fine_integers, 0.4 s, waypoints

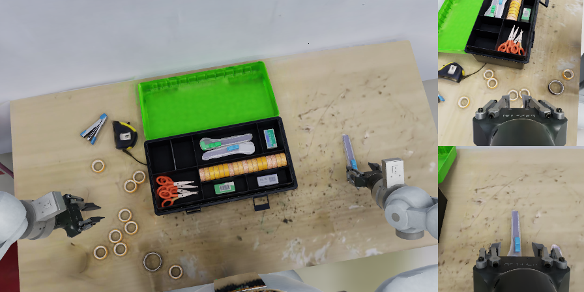R 320 -393 65, 53 -3 -85, -6 -100 0, 57. L 307 273 177, 10 -44 -89, -98 -20 0, 23. Camera 95 28 1340, 26 -5 -96, -19 -98 0
32021,-39344,6518,30072,-847,8616,5714,30717,27264,17730,21692,-17689,5253,2345

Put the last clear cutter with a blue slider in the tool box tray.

32664,-39325,5725,30064,-828,8628,4356,30708,27256,17732,21691,-17671,5251,2246
